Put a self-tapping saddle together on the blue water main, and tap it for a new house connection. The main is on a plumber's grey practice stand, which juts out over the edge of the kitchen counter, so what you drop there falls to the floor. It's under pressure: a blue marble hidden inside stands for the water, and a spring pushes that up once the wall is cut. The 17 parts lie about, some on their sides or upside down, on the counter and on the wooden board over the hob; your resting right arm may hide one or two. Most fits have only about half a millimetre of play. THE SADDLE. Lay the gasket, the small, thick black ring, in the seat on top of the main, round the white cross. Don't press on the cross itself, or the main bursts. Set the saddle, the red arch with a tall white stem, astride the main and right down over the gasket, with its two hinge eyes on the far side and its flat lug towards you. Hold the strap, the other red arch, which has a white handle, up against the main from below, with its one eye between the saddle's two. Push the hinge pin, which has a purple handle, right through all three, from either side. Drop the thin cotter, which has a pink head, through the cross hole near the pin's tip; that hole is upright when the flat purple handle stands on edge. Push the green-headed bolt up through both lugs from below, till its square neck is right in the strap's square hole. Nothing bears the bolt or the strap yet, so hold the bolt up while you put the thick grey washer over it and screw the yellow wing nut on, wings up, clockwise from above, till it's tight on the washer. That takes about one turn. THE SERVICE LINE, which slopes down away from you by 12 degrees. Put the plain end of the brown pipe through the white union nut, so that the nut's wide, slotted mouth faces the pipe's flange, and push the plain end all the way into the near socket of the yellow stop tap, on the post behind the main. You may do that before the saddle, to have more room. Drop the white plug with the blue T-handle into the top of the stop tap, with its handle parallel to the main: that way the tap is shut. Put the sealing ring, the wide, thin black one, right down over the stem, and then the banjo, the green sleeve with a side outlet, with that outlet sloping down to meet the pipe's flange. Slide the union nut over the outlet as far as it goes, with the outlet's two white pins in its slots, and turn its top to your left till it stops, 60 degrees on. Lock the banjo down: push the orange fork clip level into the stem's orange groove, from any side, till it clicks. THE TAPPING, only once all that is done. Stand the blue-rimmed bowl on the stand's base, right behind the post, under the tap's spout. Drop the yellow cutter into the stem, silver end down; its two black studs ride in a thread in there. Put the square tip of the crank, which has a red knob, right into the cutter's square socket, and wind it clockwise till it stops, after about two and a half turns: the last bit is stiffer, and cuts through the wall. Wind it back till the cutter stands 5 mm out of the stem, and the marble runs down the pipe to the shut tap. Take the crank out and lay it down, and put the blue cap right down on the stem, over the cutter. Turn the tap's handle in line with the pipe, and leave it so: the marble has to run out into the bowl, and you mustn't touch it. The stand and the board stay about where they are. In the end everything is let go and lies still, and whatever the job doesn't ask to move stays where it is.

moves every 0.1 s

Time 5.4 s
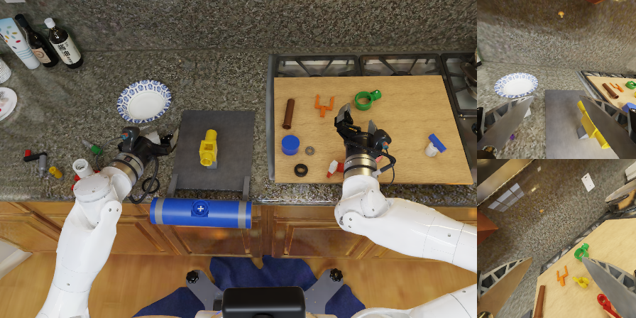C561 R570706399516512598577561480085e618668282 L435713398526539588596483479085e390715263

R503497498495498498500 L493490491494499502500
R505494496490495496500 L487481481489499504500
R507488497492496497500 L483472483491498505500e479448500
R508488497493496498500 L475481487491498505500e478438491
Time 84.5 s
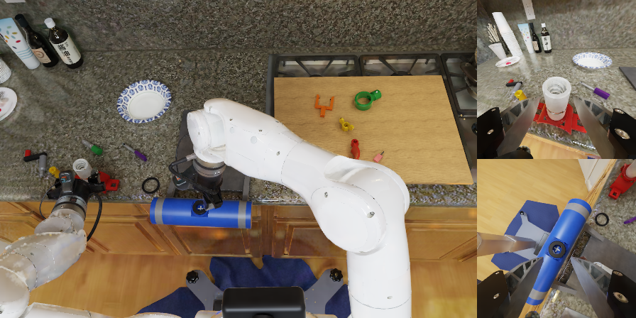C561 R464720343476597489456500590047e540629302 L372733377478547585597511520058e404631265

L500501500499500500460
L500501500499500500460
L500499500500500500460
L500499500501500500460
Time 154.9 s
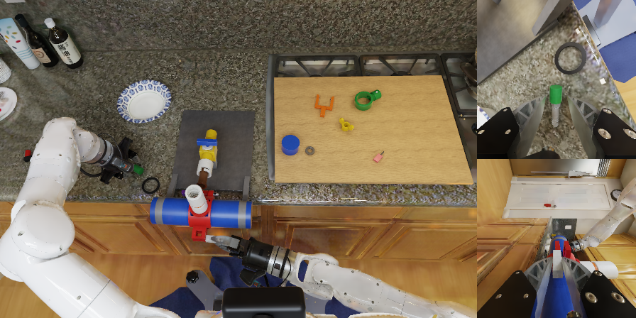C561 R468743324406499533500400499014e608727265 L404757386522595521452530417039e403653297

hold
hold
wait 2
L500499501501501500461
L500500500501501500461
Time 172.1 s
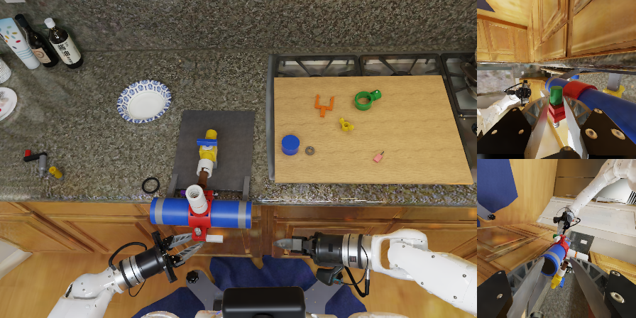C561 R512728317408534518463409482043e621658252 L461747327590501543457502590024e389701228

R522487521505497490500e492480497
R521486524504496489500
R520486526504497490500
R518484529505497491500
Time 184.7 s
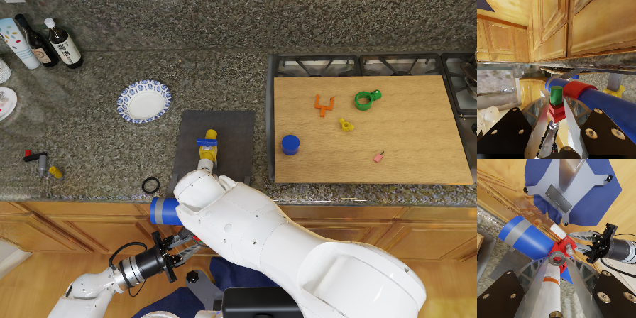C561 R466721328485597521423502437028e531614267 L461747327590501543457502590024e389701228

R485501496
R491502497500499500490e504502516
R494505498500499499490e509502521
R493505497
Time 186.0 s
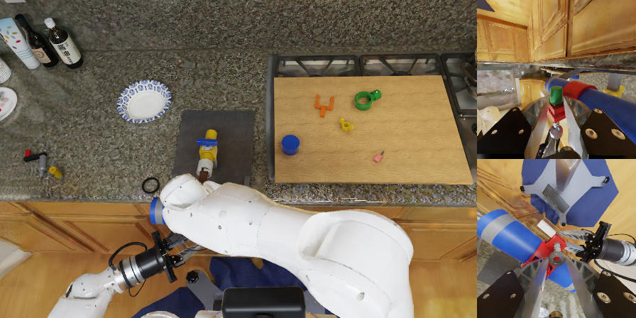C561 R460725326485597519424501435028e532617278 L461747327590501543457502590024e389701228

R501505499498500501490
R501507499
R501507501e507504515
R501505501e508504516
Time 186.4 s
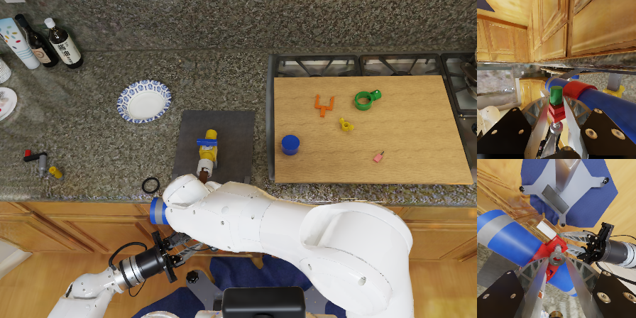C561 R460728326485597518424500435028e533618281 L461747327590501543457502590024e389701228

R500505498
R500506499
R501505499
R501502499e503503507
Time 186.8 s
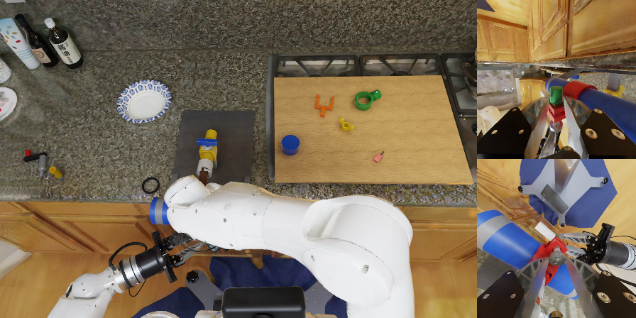C561 R460729326485597517424500435028e534619284 L461747327590501543457502590024e389701228

Re503502507
hold
hold
hold
R501503500
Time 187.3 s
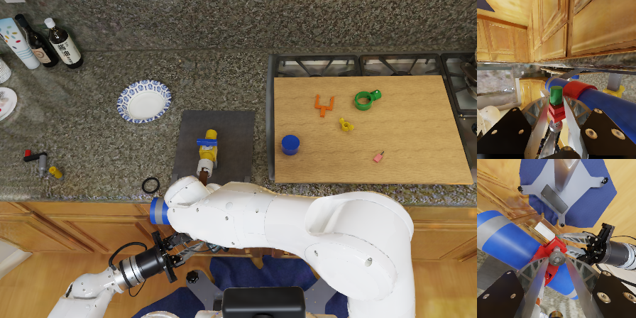C561 R460729326484597517424499435028e535619285 L461747327590501543457502590024e389701228

R500506500
R500508500
R500509500
R501508500e502505511
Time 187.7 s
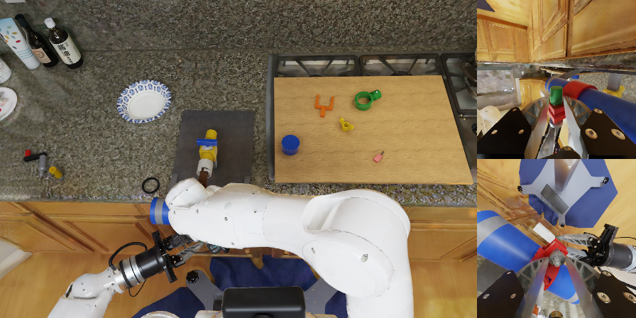C561 R460732326484597517424500435028e535620286 L461747327590501543457502590024e389701228

R501508500e503506512
R500504499
hold
hold
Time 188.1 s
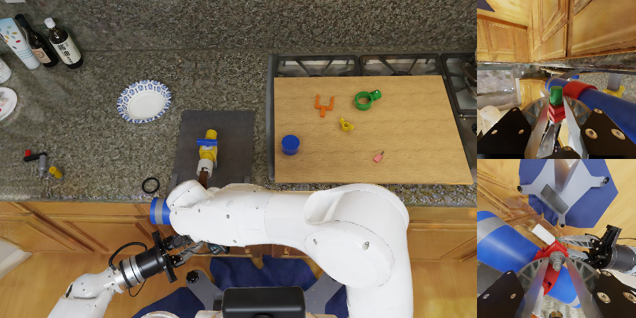C561 R460734326484597517424499435028e535621289 L461747327590501543457502590024e389701228

hold
R500501500500500500514
R500501500500500500509
R500500500500500500507
hold
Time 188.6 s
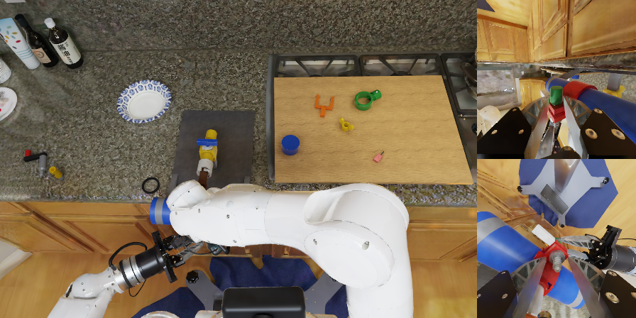C561 R460734326485597517424499435037e536621289 L461747327590501543457502590024e389701228

hold
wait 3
R501494500
R502489499
R503477497
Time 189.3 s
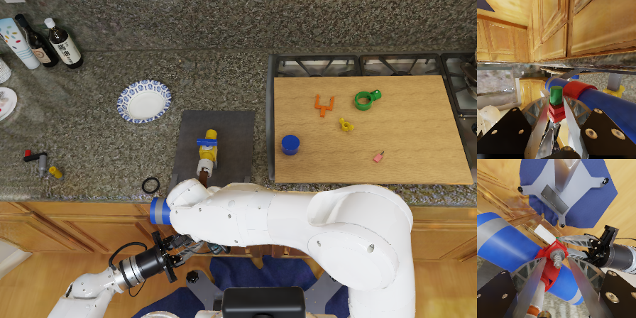C561 R461731325485597517424500435037e537620288 L461747327590501543457502590024e389701228

R504469495
R501478498
R499491500e505500502
Re502502505
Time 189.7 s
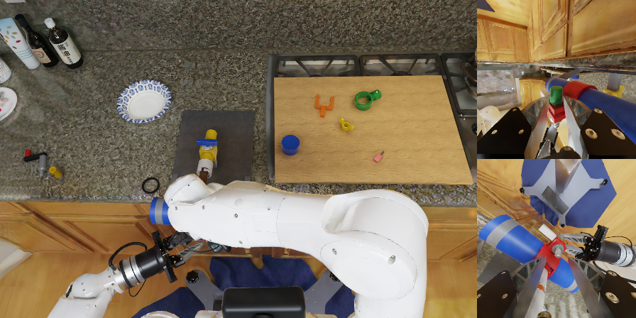C561 R462724325485597518424500435037e540618285 L461747327590501543457502590024e389701228

hold
hold
hold
R511499509
R523497519
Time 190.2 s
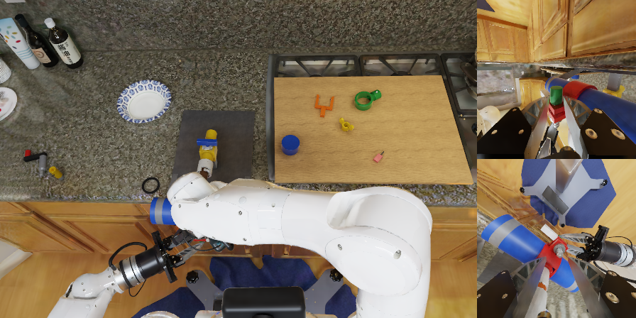C561 R464723327485597517425500434037e542618287 L461747327590501543457502590024e389701228

R530496524
R520498515
R520498514
R525497518
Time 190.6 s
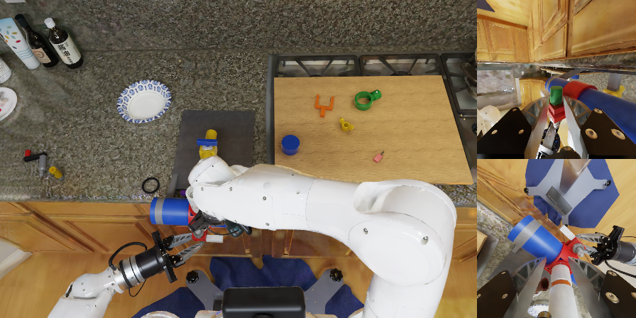C561 R474722334485597517425500434037e551619290 L461747327590501543457502590024e389701228

R530496524e530508513
R519498515e522507510
R519499514
R525498518500499500500
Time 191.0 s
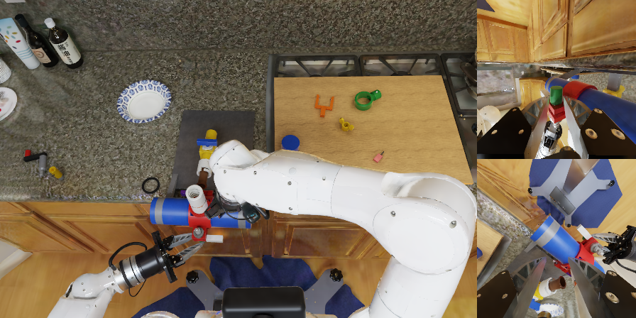C561 R483721341485597518425500434037e560621293 L461747327590501543457502590024e389701228

R530497523
R519498514
R519498515
R525499519
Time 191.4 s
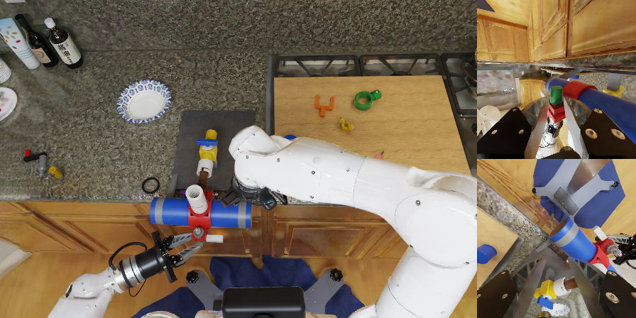C561 R492720348485597518425500433037e568625296 L461747327590501543457502590024e389701228

R530498524
R519499515
R519499516500500501500
R524500519
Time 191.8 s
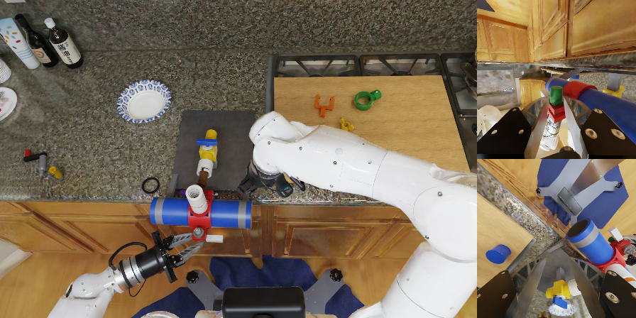C561 R502720356485597518426500433037e575628298 L461747327590501543457502590024e389701228

R529499524e512503497
R517499514e501495493
R522500516
R526501519
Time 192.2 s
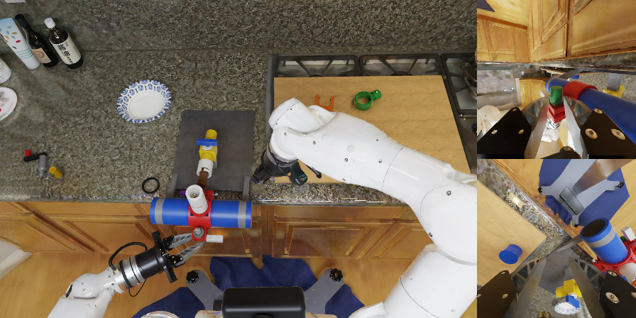C561 R510720363483597517426499433037e577628297 L461747327590501543457502590024e389701228

R533501525501500499500
R522501516
R521502515
R526502518e502502501
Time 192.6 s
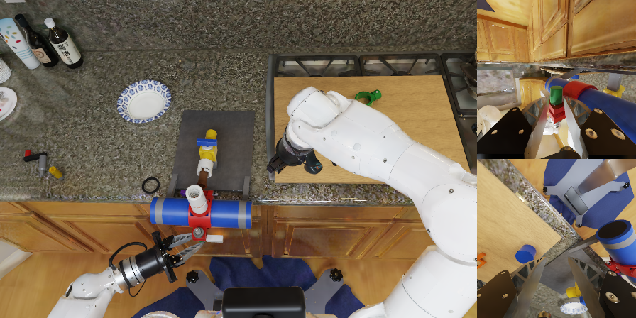C561 R519720370483597518427500432037e578628296 L461747327590501543457502590024e389701228

R533503524
R521502516
R520503515
R525503518e497501503
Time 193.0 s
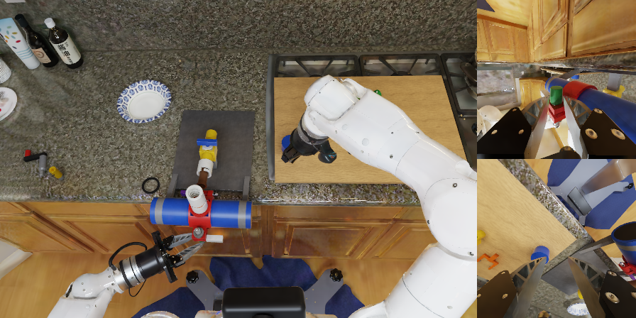C561 R528721377483597518427499432037e579631298 L461747327590501543457502590024e389701228

R533505524501501500500e495501504
R523503516
R522504515
R524505518e490502508
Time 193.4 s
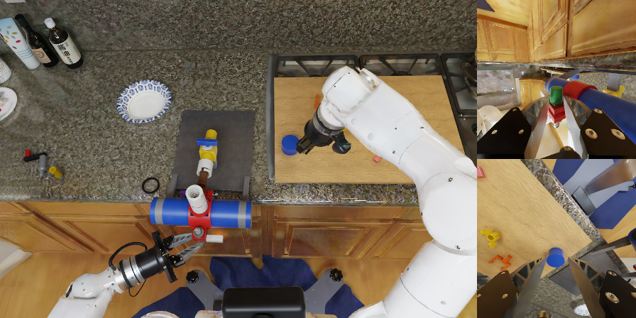C561 R537723384482597519427500432037e578631300 L461747327590501543457502590024e389701228

R532506523500500500500e486502510
R523504515
R523505515
R524506519
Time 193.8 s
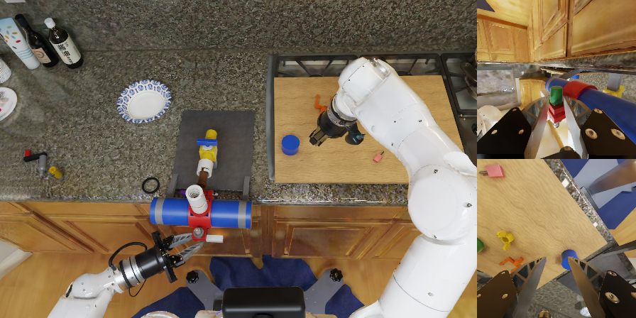C561 R546725392482597518427500431037e575633303 L461747327590501543457502590024e389701228

R532508523e490512516
R521505515e489506510
R522505515
R525506519
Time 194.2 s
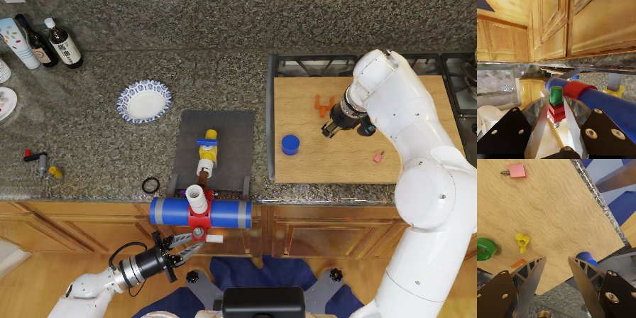C561 R555727399482597518427500431037e573638308 L461747327590501543457502590024e389701228

R531508521500500500500
R521505515
R518504513
R516503512
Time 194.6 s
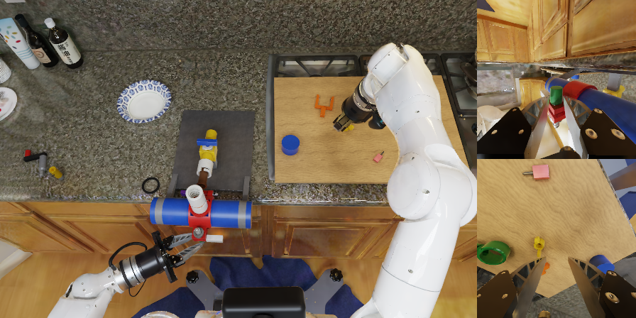C561 R563729405481596518428499431037e573645314 L461747327590501543457502590024e389701228

R516504512
R512503510
R510502508
R509502506
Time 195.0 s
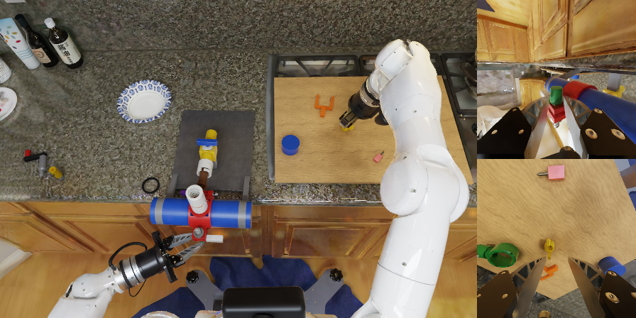C561 R568730408481596519427499431037e572651317 L461747327590501543457502590024e389701228

R507502505
R506501504
R506501505
R507501505501499499500
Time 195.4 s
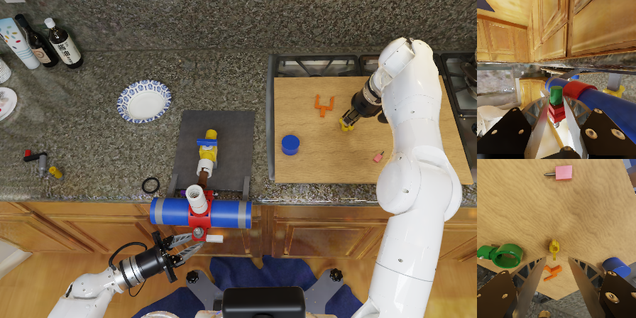C561 R570731410481596519428499431037e572655319 L461747327590501543457502590024e389701228

R505501503
R502500501
R502500501
R502500500
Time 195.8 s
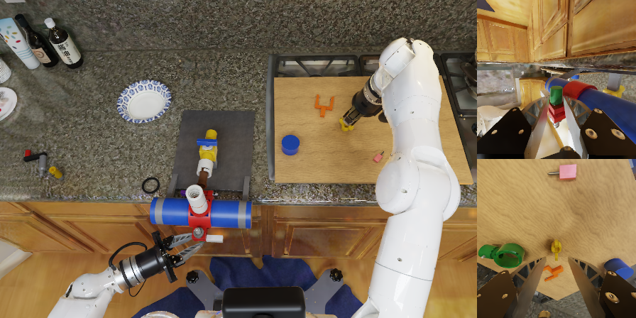C561 R570731411482596519428500431037e572656319 L461747327590501543457502590024e389701228

hold
hold
R502499501
R502499501
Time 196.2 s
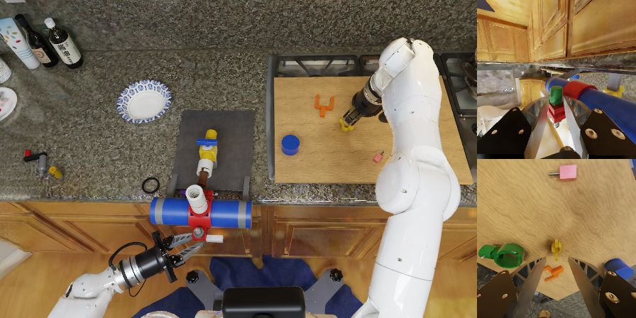C561 R571731411482596519428500431037e572656319 L461747327590501543457502590024e389701228

hold
hold
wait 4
R499510501
R498518503
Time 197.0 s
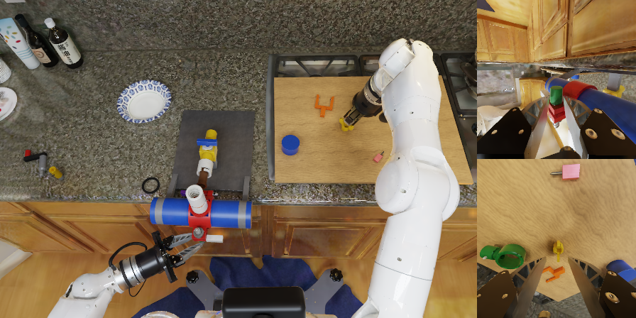C561 R571733411482597519428501431037e572657320 L461747327590501543457502590024e389701228

R497518502
R497514502499501501500
R497511504
R497511502
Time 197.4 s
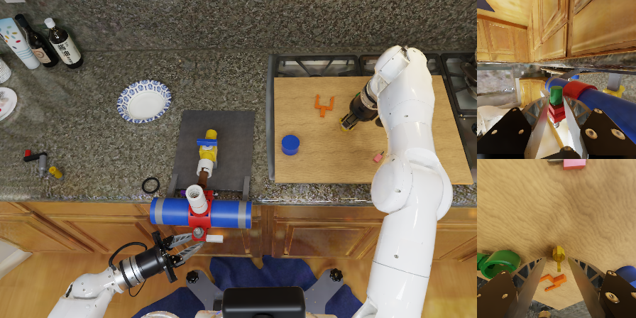C561 R570739412482597518427500431037e571661321 L461747327590501543457502590024e389701228

R497509502e499502501
R498505502
R499506501
R499505502
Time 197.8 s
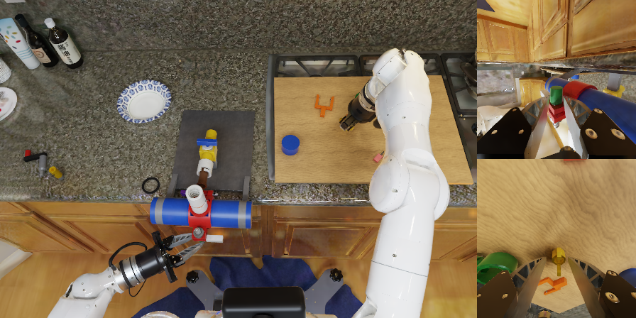C561 R570742413482597518427500431037e571663322 L461747327590501543457502590024e389701228

R498507501
R497507502
R498504501
R498501501
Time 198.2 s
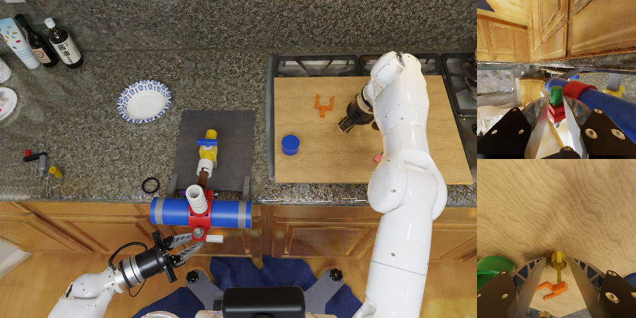C561 R570744413482597518427500431037e571664322 L461747327590501543457502590024e389701228

hold
R499499501
hold
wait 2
R499500500500500500462
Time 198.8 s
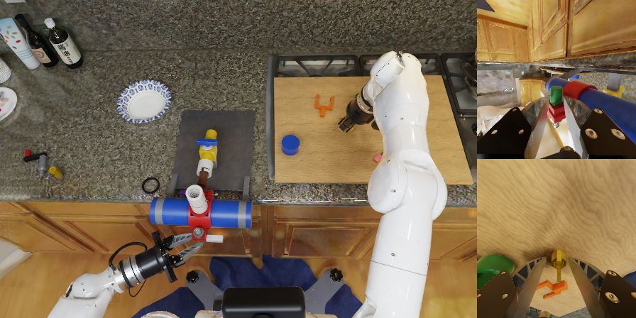C561 R569744413482597518427500431030e571664322 L461747327590501543457502590024e389701228

R500500500500500500462
R500500500500500500477
R500500500500500500478
R500500500500500500478
R500500500500501500478
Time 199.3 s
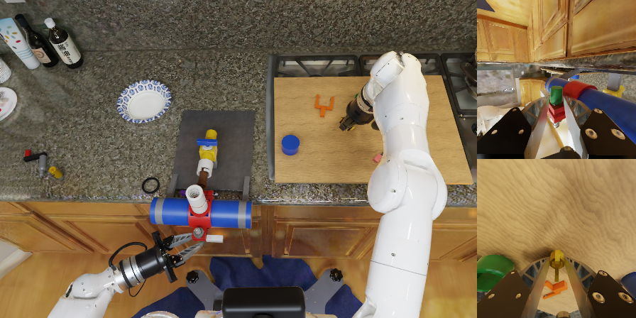C561 R569744413482597519427500431022e571664322 L461747327590501543457502590024e389701228

hold
hold
hold
hold
R500485499
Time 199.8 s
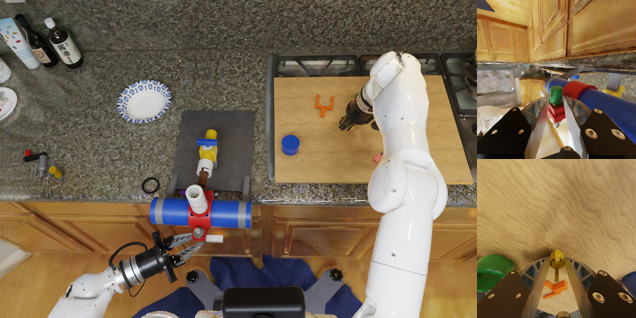C561 R569743413482597518427499432022e571662322 L461747327590501543457502590024e389701228

R500470499
R504457496503503501490
R505454490505507503490
R507450479506511506490
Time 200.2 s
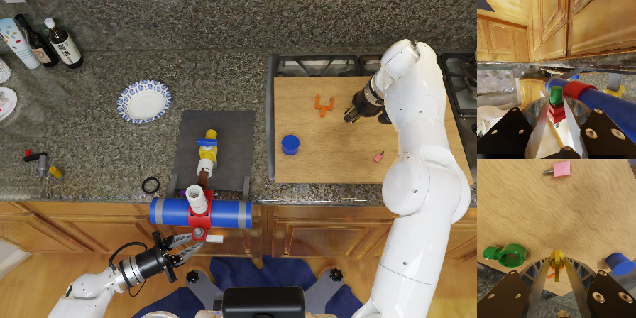C561 R570727410480595524422500437022e575649314 L461747327590501543457502590024e389701228

R506448474506512508490
R504449471507512509490
R503451472507512508490e517459447
R496457470506511507490e507464450
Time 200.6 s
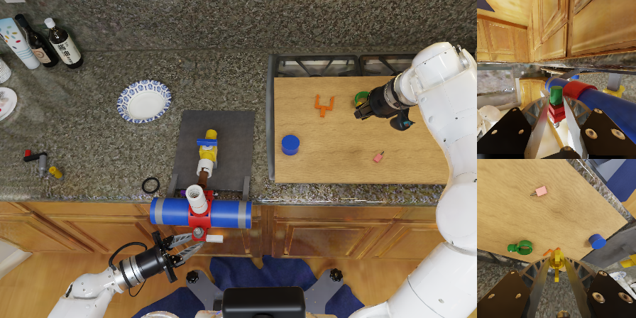C561 R571707399475590537412495452022e585631294 L461747327590501543457502590024e389701228

R495463470505510505490
R485472469503508504490
R480476469502507504490
R475483471502505503490e482478465
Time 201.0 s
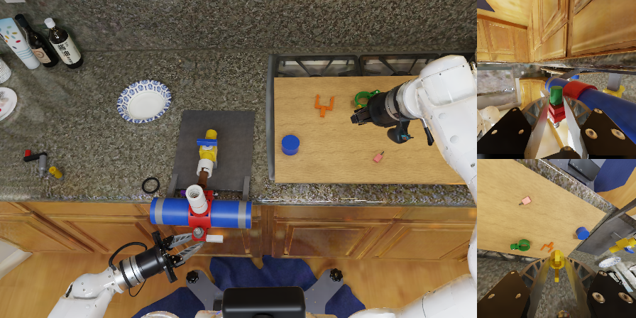C561 R564696387473586544408490462022e586622277 L461747327590501543457502590024e389701228

R476488475501504501490e475478470
R482493478500503499490
R480495480
R475496480500502500490
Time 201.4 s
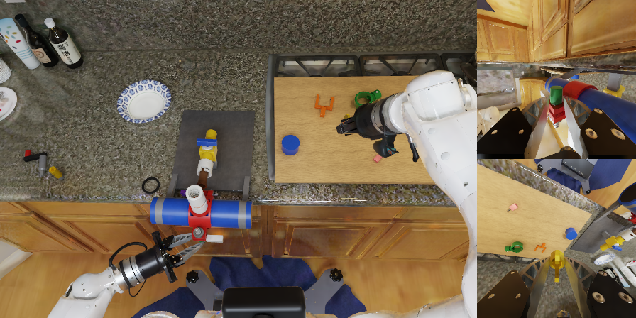C561 R555693378474585545407489466022e578616267 L461747327590501543457502590024e389701228

R471496479e471487479
R471497479500501499490e468488479
R473499479
R473499480500502499490
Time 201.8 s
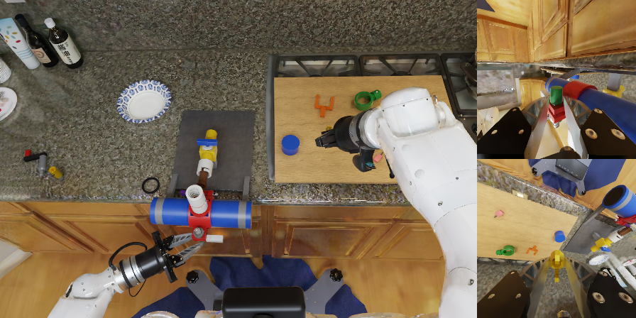C561 R543692370474586545406489468022e568612260 L461747327590501543457502590024e389701228

R481498487
R482498487
R476498483
R470498480500501499490
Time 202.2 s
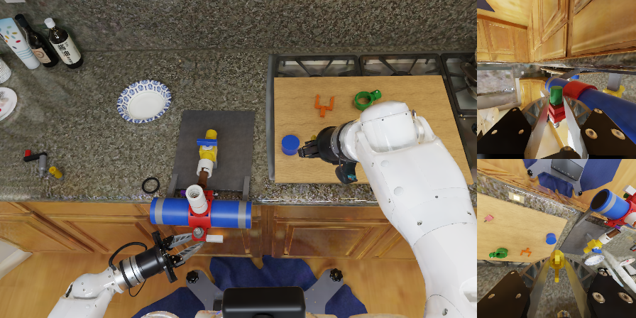C561 R533692363474586545406488469022e561610253 L461747327590501543457502590024e389701228

R482499487
R482499487
R476499483500501500490
R470498480
